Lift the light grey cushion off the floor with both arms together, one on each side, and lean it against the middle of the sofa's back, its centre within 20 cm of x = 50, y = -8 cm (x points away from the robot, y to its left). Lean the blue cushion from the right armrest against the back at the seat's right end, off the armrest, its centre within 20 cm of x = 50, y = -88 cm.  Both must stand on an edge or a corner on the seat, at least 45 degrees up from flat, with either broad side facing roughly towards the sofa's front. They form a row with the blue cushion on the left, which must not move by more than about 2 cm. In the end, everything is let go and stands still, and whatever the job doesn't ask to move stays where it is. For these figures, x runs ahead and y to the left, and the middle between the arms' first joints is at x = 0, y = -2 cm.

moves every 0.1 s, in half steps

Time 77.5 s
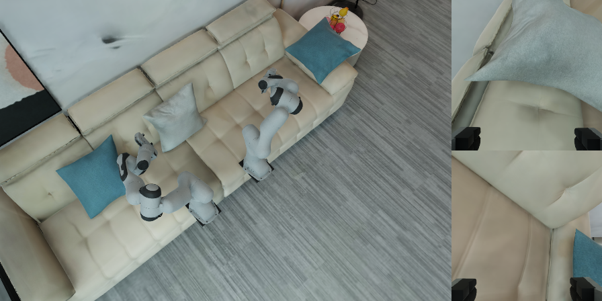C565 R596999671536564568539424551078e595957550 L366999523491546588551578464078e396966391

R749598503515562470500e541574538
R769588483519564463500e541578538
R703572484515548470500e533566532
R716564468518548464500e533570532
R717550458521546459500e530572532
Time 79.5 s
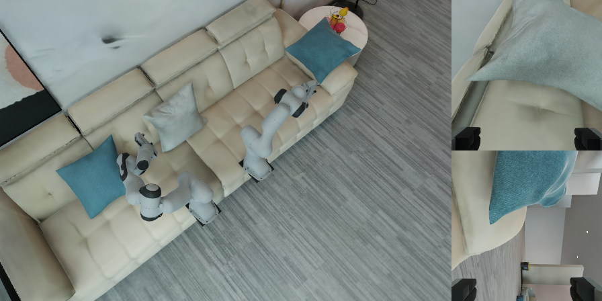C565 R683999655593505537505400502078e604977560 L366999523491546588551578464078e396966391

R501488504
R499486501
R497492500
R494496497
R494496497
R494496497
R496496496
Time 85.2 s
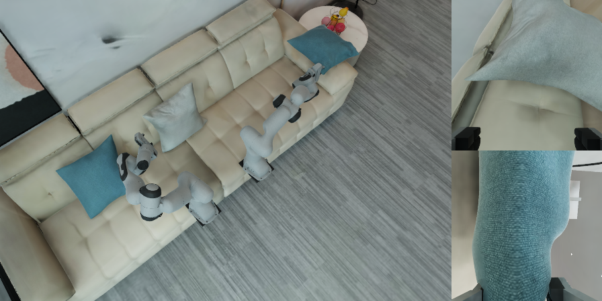C565 R695999689584494555492400500037e605999568 L366999523491547588551578464078e396966391

R460354467453502513490
R449346458452500515490e510322424
R429356453453500513490e500328414
R410374449456500513490
R389394448461502512490
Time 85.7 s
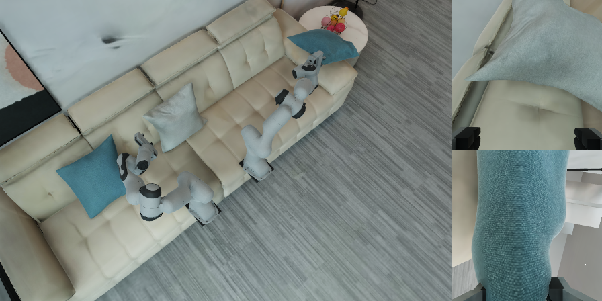C565 R687999685585511552498403524036e604975558 L366999523491547588551578464078e396966391

R374406446463502509490
R362414444466502506490
R356418441466504503490
R354422438467504502490
R354424438467504502490
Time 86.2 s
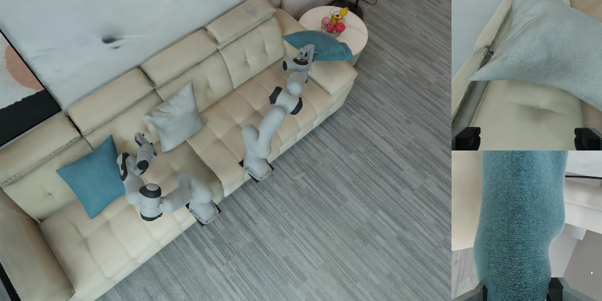C565 R665998678586521547501408539036e592953548 L366999523491547588551578464078e396966391

R366440442472502500490
R381452448475500500490
R393464452477500500490
R422478463480500500490
R420484467482500499490
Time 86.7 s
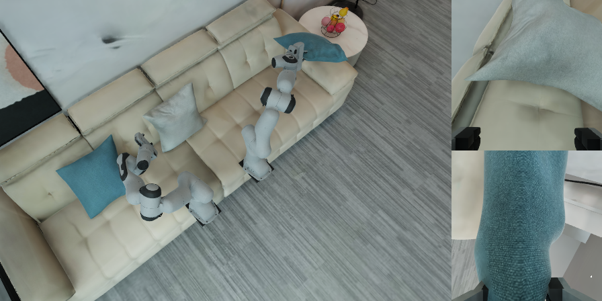C565 R645988671587524544500412547036e578941541 L366999523491547588551578464078e396966391

R416486468482498499490
R406484470480498497490
R418486475482498499490
R412484473480498497490
R406486473482498496490
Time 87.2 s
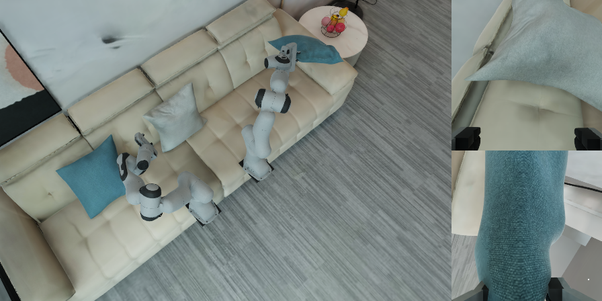C565 R632986667587524543498415552036e569936536 L366999523491547588551578464078e396966391

R398484473482498496490
R413486477483498497490
R408492477482496493490
R405496477480494492490
R398498476482492490490
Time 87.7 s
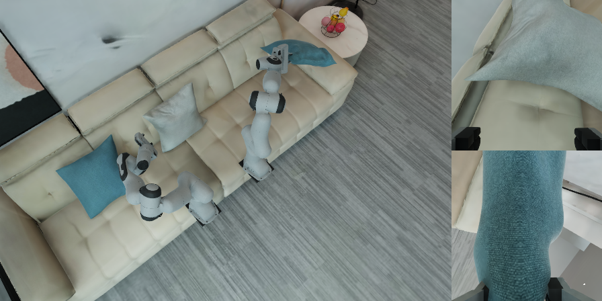C565 R617986663587525543494419559035e560933532 L366999523491547588551578464078e396966391

R413494480483494492490
R412496478486492489490
R412498478483490486490
R405506477483488483490
R418502481486490486490
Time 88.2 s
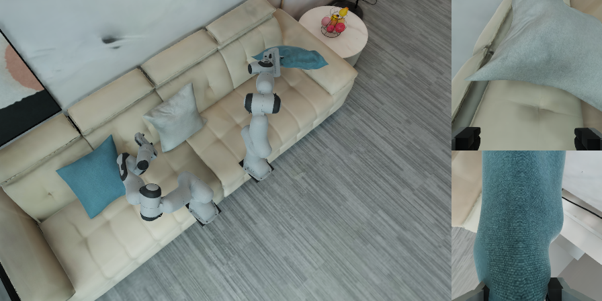C565 R604990660585525546487425565035e554931529 L366999523491547588551578464078e396966391

R414502485483488483490
R411502491481486479490
R404504495477484475490
R424496498484488479490
R420492511480484475490
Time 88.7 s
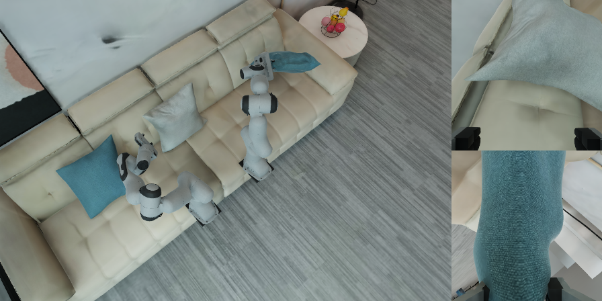C565 R589996658584522550475434571035e549931527 L366999523491547588551578464078e396966391

R418488524477480469490
R427486526478482471490
R421488540476480468490
R416492555471478466490
R434494553476482473490
